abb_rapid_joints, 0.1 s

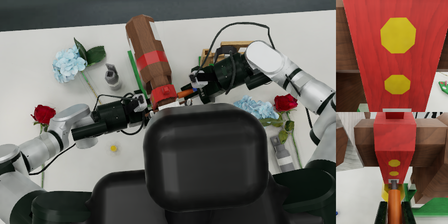R joints -56 -51 53 -76 52 -61 -7, 333 -55 206, -20 84 -50, 97 23 0, 18. L joints -42 51 -66 -82 1 -37 53, 311 31 178, 22 -96 -17, -97 -23 1, 22. Camera 60 26 1192, 22 -2 -98, -8 -100 0
T_ROB_R: MoveAbsJ [-55.5,-50.9,52.7,-75.9,52.3,-60.6,-7.2], vmax, fine, tool0;
T_ROB_R: g_MoveTo 17.9;
T_ROB_L: MoveAbsJ [-41.8,50.6,-66.1,-81.8,1.2,-36.6,53.5], vmax, fine, tool0;
T_ROB_L: g_MoveTo 21.9;

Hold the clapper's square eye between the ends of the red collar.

T_ROB_R: MoveAbsJ [-55.3,-51.5,52.2,-74.9,51.6,-61.9,-8.3], vmax, fine, tool0;
T_ROB_R: g_MoveTo 0.0;
T_ROB_L: MoveAbsJ [-41.8,50.6,-66.1,-81.9,1.2,-36.5,53.5], vmax, fine, tool0;
T_ROB_L: g_MoveTo 0.0;
